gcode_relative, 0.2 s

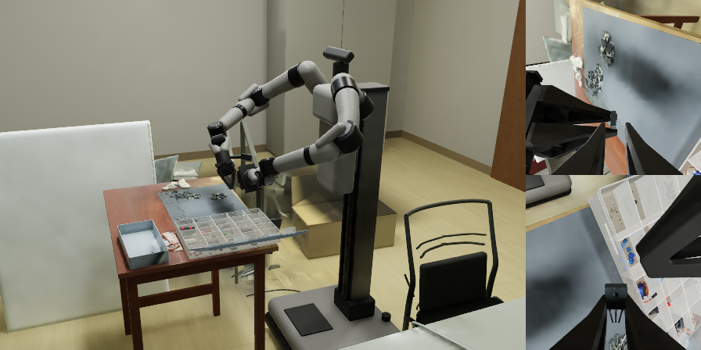R 415 -33 120, -9 55 -83, 36 80 49, 14. L 384 4 137, 14 -82 -56, -10 55 -83, 16. Camera 911 1702 823, -32 -88 -34, -94 34 0

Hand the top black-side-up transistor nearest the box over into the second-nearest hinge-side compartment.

T1 G91 G1 X-0.1 Y0.7 Z0.2 A0.0 B0.0 C0.0 S8.3
T2 G91 G1 X0.7 Y-0.8 Z-0.3 A0.0 B0.0 C0.0 S16.1
